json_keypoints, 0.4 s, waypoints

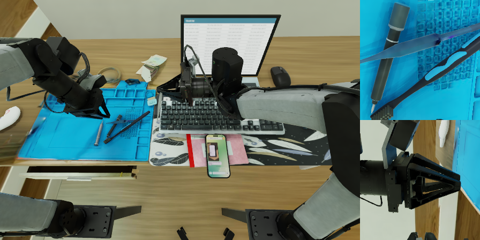R 346 57 173, 4 99 -12, 0 -12 -99, 5. L 297 250 101, 0 -25 -97, -1 -97 25, 23. Camera 56 -5 551, 45 2 -89, 2 -100 -1
{"right": {"points": [340.9, -61.6, 188.1, 345.5, 59.0, 185.7, 345.5, 55.9, 161.1]}, "left": {"points": [297.6, 280.7, 217.6, 297.1, 229.2, 107.0, 297.4, 271.3, 96.0]}}

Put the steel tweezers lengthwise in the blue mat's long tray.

{"right": {"points": [342.9, -56.6, 180.0, 344.2, 63.7, 175.9, 343.8, 61.4, 156.0]}, "left": {"points": [299.9, 256.7, 244.9, 300.0, 176.6, 152.8, 300.5, 214.7, 130.3]}}
